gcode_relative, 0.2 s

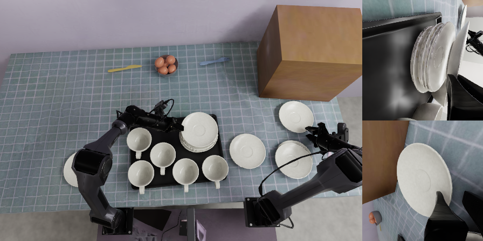R 299 -553 39, 66 23 -71, -67 -25 -70, 32. L 330 7 98, -9 -84 -54, -8 -54 84, 4. Camera -7 5 1033, 37 0 -93, -5 -100 -2

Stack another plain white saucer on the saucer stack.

T1 G91 G1 X3.6 Y1.3 Z-6.2 A0.0 B0.0 C0.0 S32.8
T2 G91 G1 X0.0 Y0.0 Z-7.2 A0.0 B0.1 C-0.2 S0.0
